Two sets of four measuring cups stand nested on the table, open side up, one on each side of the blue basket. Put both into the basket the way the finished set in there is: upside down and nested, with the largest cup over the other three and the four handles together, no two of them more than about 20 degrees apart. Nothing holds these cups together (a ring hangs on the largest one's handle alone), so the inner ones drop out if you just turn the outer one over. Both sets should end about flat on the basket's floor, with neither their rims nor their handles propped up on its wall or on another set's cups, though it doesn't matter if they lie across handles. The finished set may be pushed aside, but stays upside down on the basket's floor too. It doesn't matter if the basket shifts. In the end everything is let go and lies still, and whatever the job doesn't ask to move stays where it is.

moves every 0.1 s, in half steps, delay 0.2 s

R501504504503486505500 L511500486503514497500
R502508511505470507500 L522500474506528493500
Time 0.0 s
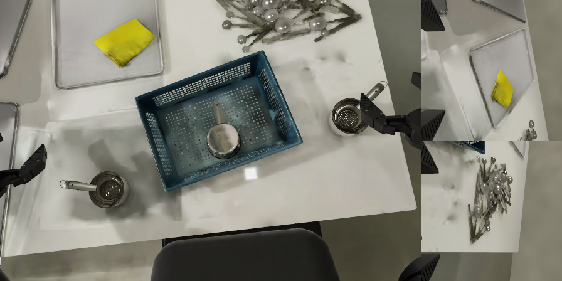C576 R573678318470556577593499537108e582667192 L378684294521560577596501473108e410667179

R515526507505468507500 L523504460506530491500
R513530507505468507500e557474500 L528506455508530492500
R512538503503468507500e560474507 L531508452508530492500
R512538503503466507500 L533510452506530489500
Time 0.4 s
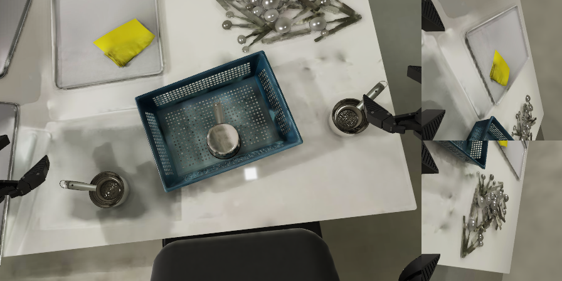C576 R572680320451550571583502556108e587665192 L384683289539554574589499454108e409666177

R508540502504468509500 L533510452506530489500
R505536503504468509500 L531510453506530491500
R502532500504466509500 L533514454506532491500e477478485
R502528502507466508500 L535516454506532491500e469472483
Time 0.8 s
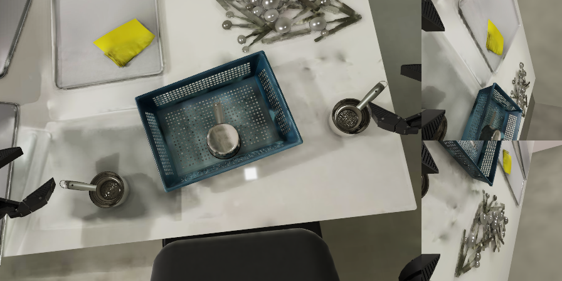C576 R573687320432545558567504574108e597662196 L391684279559547566576496435108e409664174

R501526504506466510500 L533528452504532491500
R501522504504468509500 L530528457506530491500
R503514507503482505500 L517518479503518495500e474480498
R501510504503482505500 L511516486503516495500e463474502
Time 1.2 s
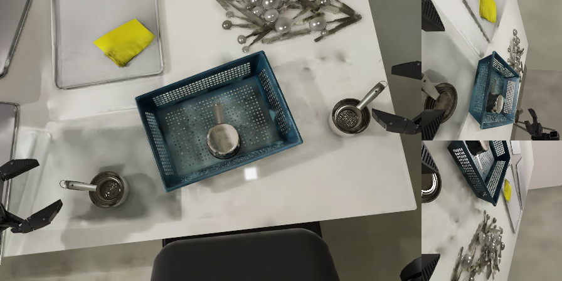C576 R573691319418538543548504588108e602661206 L398687270574541554560496420108e405661173

R498510500503476505500 L513524478503522495500
R501508504503480505500 L514526481504520493500
R501504504503490503500e522484529 L507512495503510497500e472482508
R500504502503488505500e524480532 L502510498503510497500e463474512
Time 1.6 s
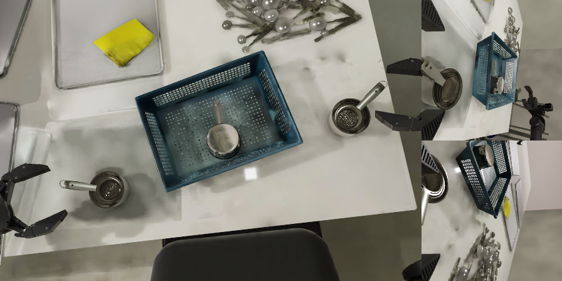C576 R573694319410534529532504595108e604661217 L402691265584535542546496411108e399658176

R501510496502482502500 L504518491501516496500
R500510502502484502500 L505518495501516496500
R501504504502486502500 L502510500503512497500e475490529
R499502504502490502500e518480531 L500506502503508497500e471480518
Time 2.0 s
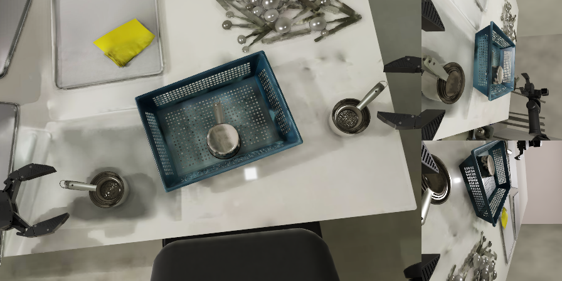C576 R573695319407531520522502598108e607658224 L403694264588531534537497407108e394656180

R499500504503486505500e515476546 L501514496501514496500
R503508497501478504500 L503514497503522495500
R500506502503478505500 L501508504507520495500
R498500510503488503500 L498510500502512498500
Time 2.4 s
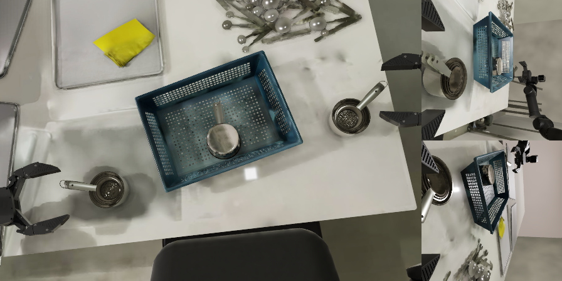C576 R573696319404528510511501599108e608656233 L403695263592528526528499404108e390654186

R501502504 L501510496e487488514
L500504498
hold
hold
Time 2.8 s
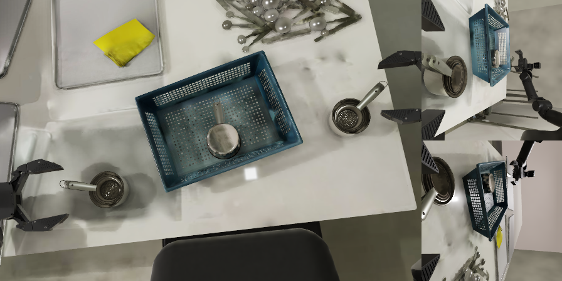C576 R573696319404526503503500600108e607654241 L403697263595526520521500402108e385651193

hold
R498516498 L503512503
R499534496 L506524501
R496542489 L511534496
R494542482 L511534494
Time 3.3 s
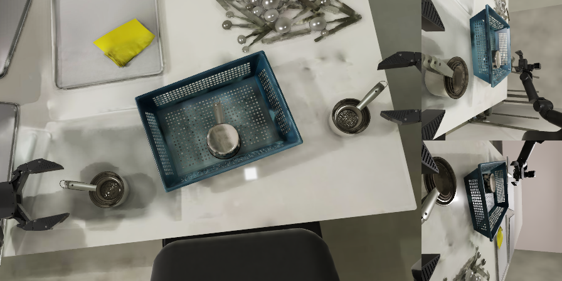C576 R573697319404526503503499600108e607654242 L403697264594526520521501402108e385651193

R494526470 L514526485e496494501
R492512459 L513518476e490486490
R508504455 L510514463
R524502456 L510508461
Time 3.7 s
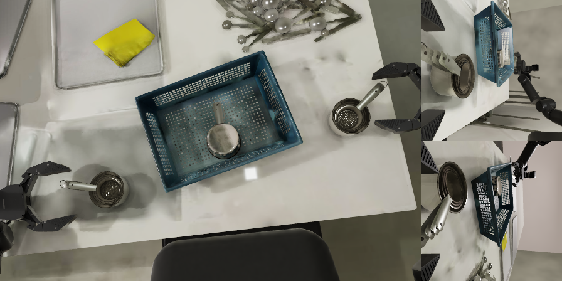C576 R572704315403526503503500600108e606654242 L405703262594525521521502402108e385652195

R534500456500502500492e533478472 L503500460498498500500
R539498453500502500492e534474475 L496498460e483470474
R536506440497498497486 L492498459498496502488e482468478
R526504438498498500489 L496502454498496502488
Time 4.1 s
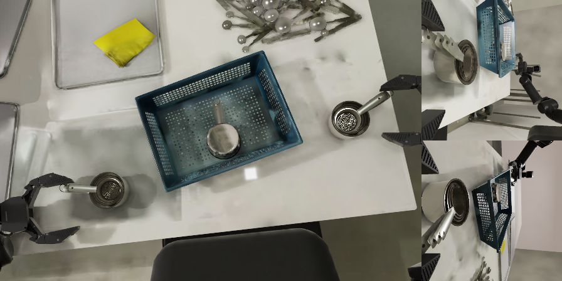C576 R577704307403525505505499600105e611652235 L406704255594525522522501402108e384649190

R519502439498500500485 L500500453498496500481
R513500439498500500489 L504500456498496500487
R503500439498500500485 L509498457498496500484
R494500441500500500490e531462460 L515498458500494500489e487466477
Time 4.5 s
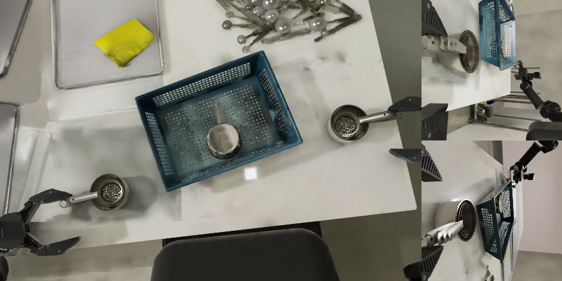C576 R582704295403526504504500600089e617648227 L406704247593526524525500403093e382644185

R484500443500500500486e530458464 L521498462500494500484e486462481
R474504439497498497490 L530502457496498499488
R463502445496500499490 L534502465496498499489
R460500450498500500494 L535500471498496500494
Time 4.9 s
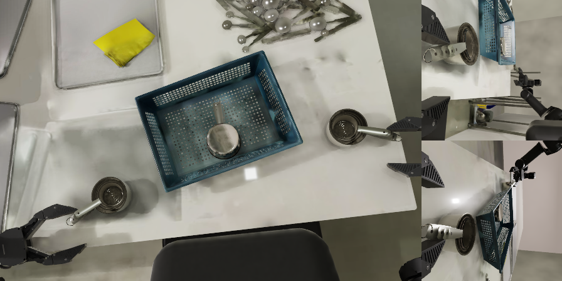C576 R581703287404526506505499600076e621642220 L408703241592526529530501404078e380639180

R459502460 L534498477
R463500472 L531500480
R493492492493498505500 L500494490493504494500
R523488505484498507500 L472488496488510491500
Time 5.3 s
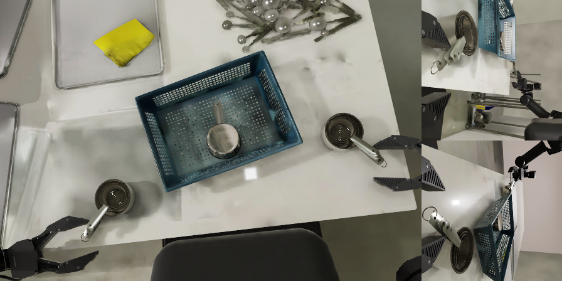C576 R573704277404526506506500600067e625636214 L415703236591526531532500405068e379634176

R540484525474502507489 L457484511476510489489
R542480532466502505489 L453480520468508487489
R526486522479500502492 L473488512479504491491
R516486520484500500486 L480490516485504495485
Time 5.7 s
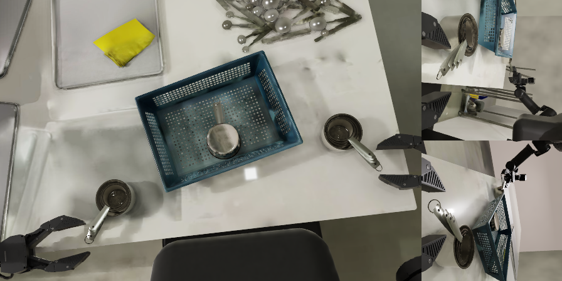C576 R577701279402522502506515599062e626634216 L410700236595522523527485405063e377633180

R514486521479502504488 L480488516479506493488
R515482526481502504491 L476484524481506494491
R512488521485500503500 L482488517485504495500
R508494510492500500500 L492494508492500498500e492490519
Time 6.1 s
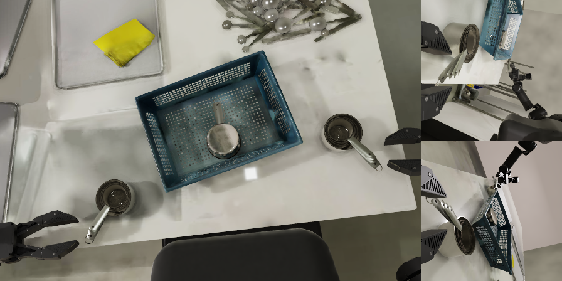C576 R581698283402521500506528596048e628631220 L405698239596520517523472407049e375631185

R506494511492502500500 L494494509492502498500e490488518
R504494511487500501500 L495496505486504497500
R501492513487500501500 L494494509488504497500
R504492511489500502500 L494494509490504498500
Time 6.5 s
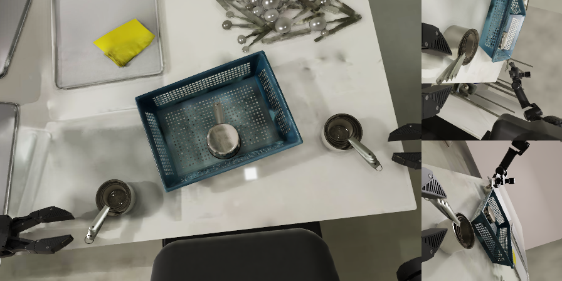C576 R583697286402519499506536593045e628630223 L403696241597519514520464409046e373629189

R502494509489500502500 L494494507491502496500
R502496511492500500500 L494494507491502496500
R504494511492500500500 L496494507490502498500
R503496507494500501500e503490513 L496496507
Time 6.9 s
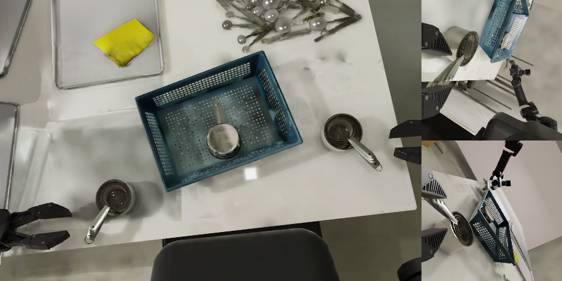C576 R583695288402518497506544589045e628629225 L401695243598518511518457412046e372629191

R502498502455508498500e513456525 L499498504456494495500
R500502498413516497500 L500500498412486491500
R499500496398516496500 L502502490395486492500e474408574
R497500497398516496500 L507506485394486489500
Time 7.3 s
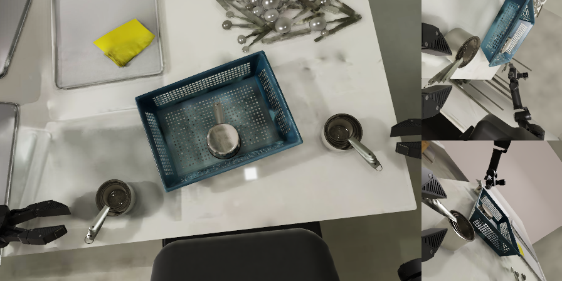C576 R584695289401517498510565575045e629625229 L400694246598517510519436426046e371624195

R497494505409514496500 L505502489406486492500
R498494510416514498500 L502498500418486492500e499480534
R495492513453510500500 L501496504456492496500e498488526
R493494515489504502500 L503502497482498498500
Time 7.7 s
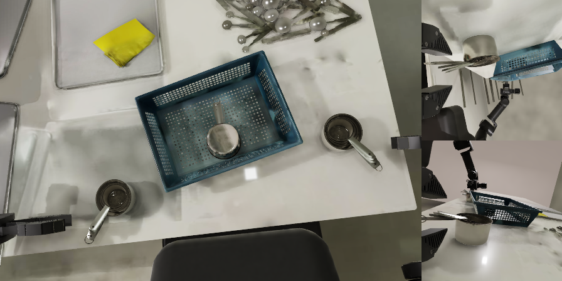C576 R584695287402518496518598514045e629621235 L401694244598518509519402488046e367613205

R499498504 L503502497
hold
hold
hold
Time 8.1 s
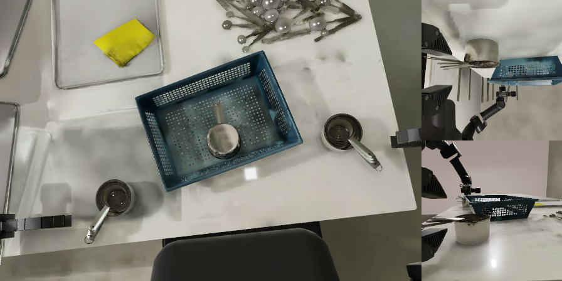C576 R584694289402517497517599501045e628625237 L401694245598518509518402501046e367612208

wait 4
R483514494500486500500 L518512502500510500500
R466526486500474500500 L536526506500522500500
R447520488502470502500 L553528501500528500500e510504584
R446514486502468500500 L562526487498528500500
R448508487502466500500 L555516483498526498500
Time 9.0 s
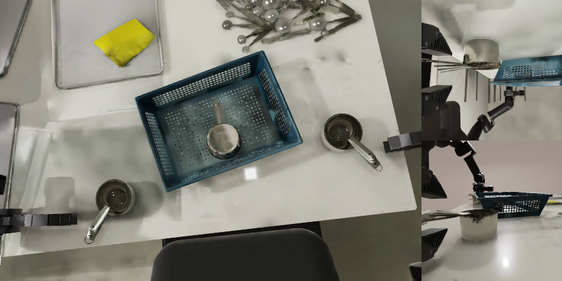C576 R581698286402518487518598502045e626628239 L403696246598518503518402499046e368612214

R450504485502466502500 L552510489500528498500
R459502491502480502500 L541508492500516500500
R469502493502494500500 L532504495
R487498495500500500478e505486503 L515498497500500500478
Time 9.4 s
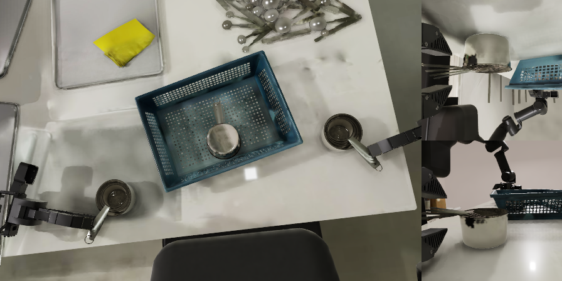C576 R572700283408518465517598506045e621634245 L415700243597517483517402497046e370612225

R497492497500500500478e507480506 L506494501500500500478
R504494501500500498460 L500494502500500500460
R502492502502500498470 L500492500500500500470
R500492500502498500482 L500492500500500500482
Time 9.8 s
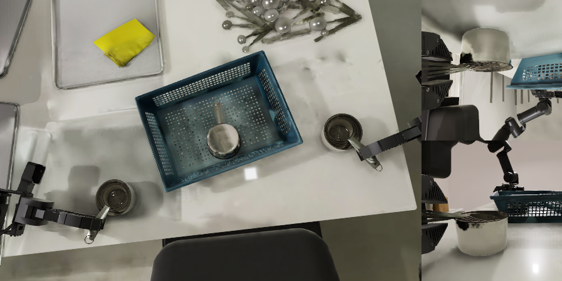C576 R567700281409517463516599506024e621632247 L419700242597517481517402497024e370612225

R502494500 L500496500500500500493
R502482502504500501500 L500484500504500499493
R500470502509500504500 L500472500509502498494
R502460502521496509496 L501462506524502495494
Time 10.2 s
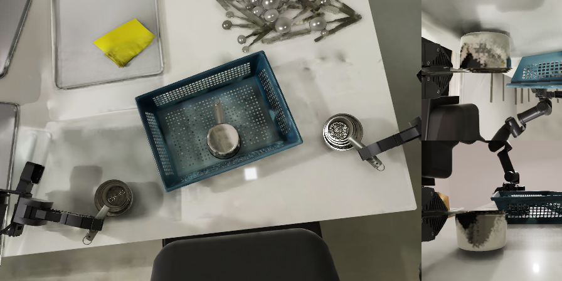C576 R568699281409517463516598506004e622631247 L419699242597517481517401497008e370611225

R502458502530494513496e524454485 L503458507532504493494e487506409
R502474502521496509496e516466493 L504472509522502494494e494512435
R502492498 L505484515509500496494
L502494509
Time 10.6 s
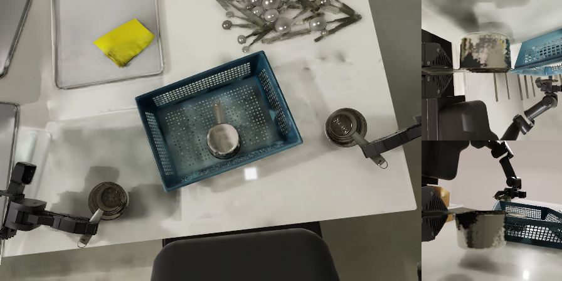C576 R568692282409517463510597521004e625625244 L418693241596518480514403483008e367610212

R498494502 L502498502
R500496502
R500496502
R500496502
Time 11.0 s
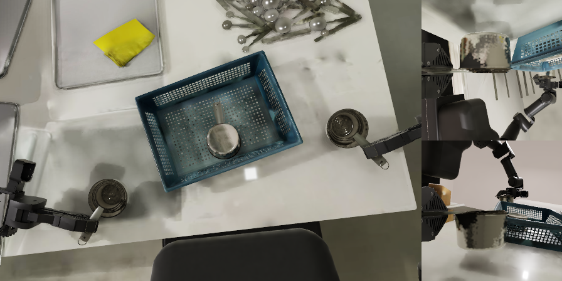C576 R568692281409517463509597522004e626623243 L419692242597517480513403481007e367611211

R500496502
R500496502
R500496502
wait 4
R493478505516500503496 Le500504490
R487456505531498507496 Le500504490
R478452506538498506496
R466462505538498506496
R458470505537496508496
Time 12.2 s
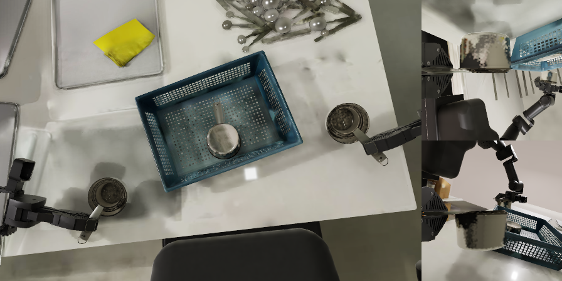C576 R566687283408519465506594533004e628618242 L419691243597517480513403480008e367611210

R454474506537494508496
R449480507536494506496
R447484509536496506496
R446488511538496506496
